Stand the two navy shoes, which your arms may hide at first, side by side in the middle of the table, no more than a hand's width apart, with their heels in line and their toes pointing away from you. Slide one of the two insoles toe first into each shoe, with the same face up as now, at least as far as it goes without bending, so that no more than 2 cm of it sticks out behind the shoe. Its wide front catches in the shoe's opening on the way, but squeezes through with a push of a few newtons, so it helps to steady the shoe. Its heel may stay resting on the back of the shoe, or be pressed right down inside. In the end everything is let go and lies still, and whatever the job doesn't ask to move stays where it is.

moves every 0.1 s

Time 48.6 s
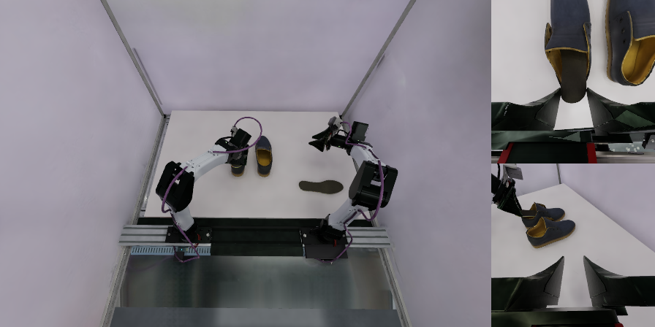C561 R582694397415519549550502586040 L491714377506586551599501486055

L502506510505501498490
L502505510505501498490
L502504510504501498490
L502503509504501498490
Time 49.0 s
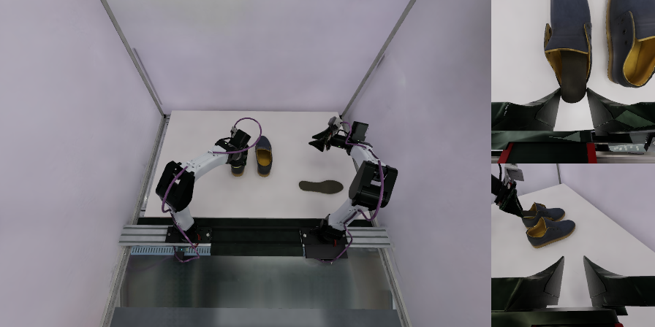C561 R582694397415519549550502586040 L490716378507585552599501486055

L503501508503500498490
L503500506503500499490
L503498504
L503498503
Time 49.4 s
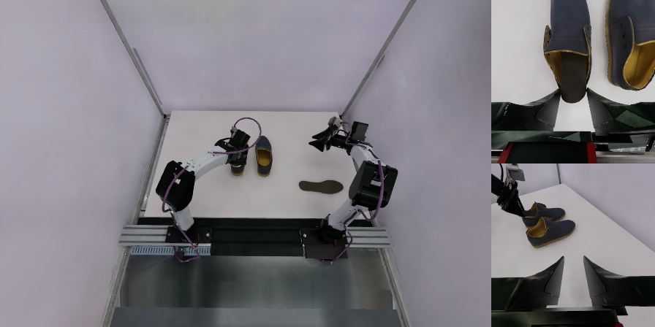C561 R582694397415519549550502586040 L491716379507584554599500486055

L502498502
L502499501
L502499501
L501499500
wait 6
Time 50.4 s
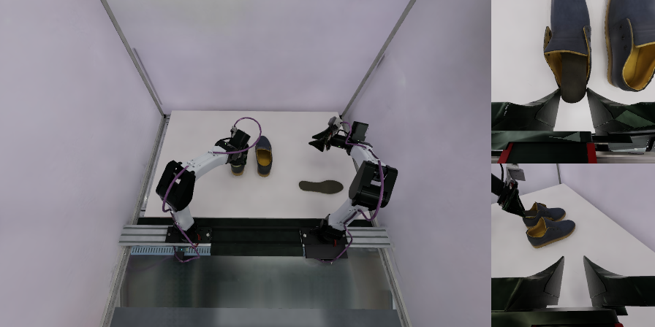C561 R582694397415519549550502586040 L491716380507584555599500486055

L501499500500500500522
L501499500500500499522
L501499500500500499521
L499501495
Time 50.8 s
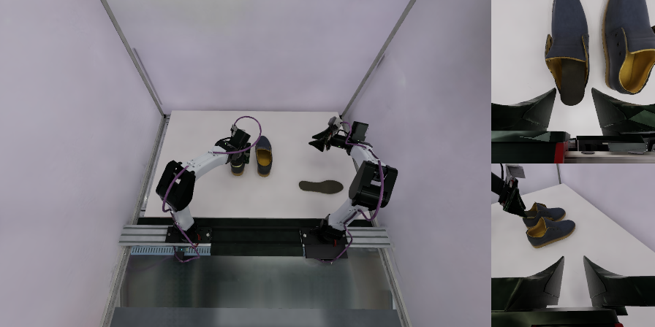C561 R582694397415519549550502586040 L492715382508581558599499487076

L498503492496501501500
L497503492496501501500
L497503492496501501500
L498497491498501501500
L498490490500501501500
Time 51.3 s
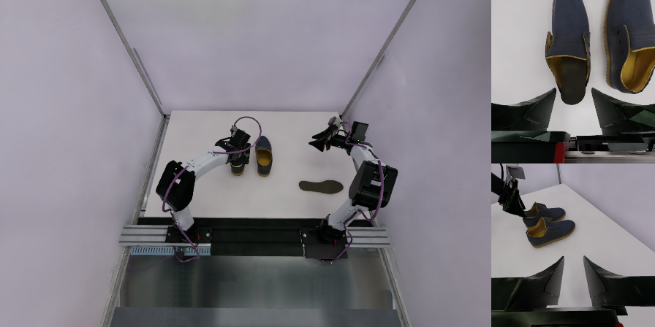C561 R582694397415519549550502586040 L491716381507582556599500487076

L503477486504503500500
L507464483508504499500
L520468479509510498500
L530480478508515498500
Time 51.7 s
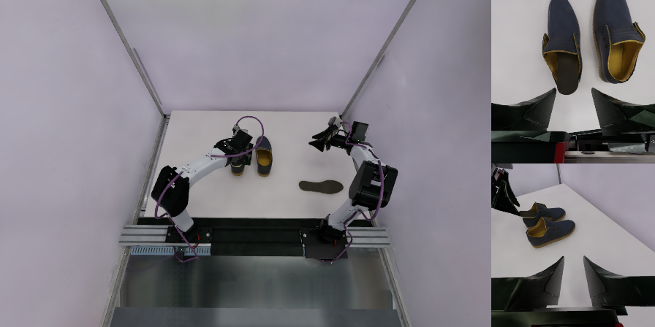C561 R582694397415519549550502586040 L495708376513579560598499480076

L525496483505514500500
L529506484503516501500
L534506486504518499500
L534505488504517498500
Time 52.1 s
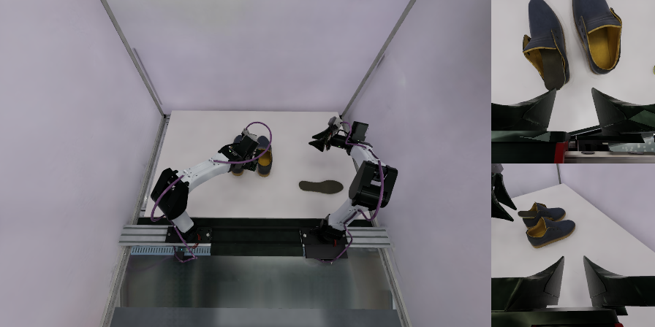C561 R582694397415519549550502586040 L503708371521577560594501466076

L540508485503520497500
L542510485503521497500
L538511487502519497500
L541512484502521498500
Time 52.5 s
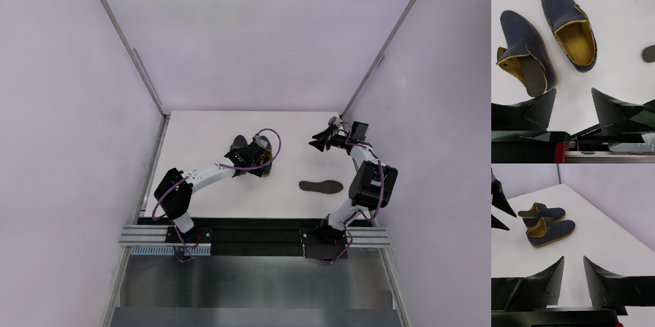C561 R582694397415519549550502586040 L513710366532576557587501450076

L544512483502522497500
L539510486503519497500
L543509484503521497500
L546507485503522496500
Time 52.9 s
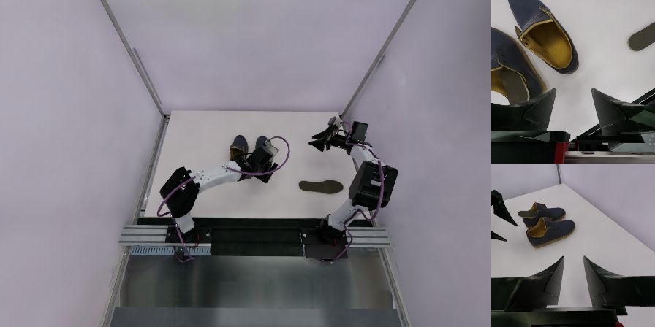C561 R582694397415519549550502586040 L523713361541576551576502435076

L541505487503519496500
L547503489503521495500
L553498491504523493500
L549493496504520492500
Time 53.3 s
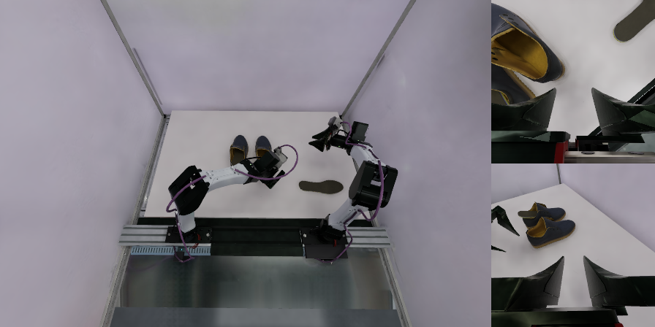C561 R582694397415519549550502586040 L532718357549576542563502423076

L552494496503522491500
L553496496503524491500
L548494498503520492500
L551496496503522492500
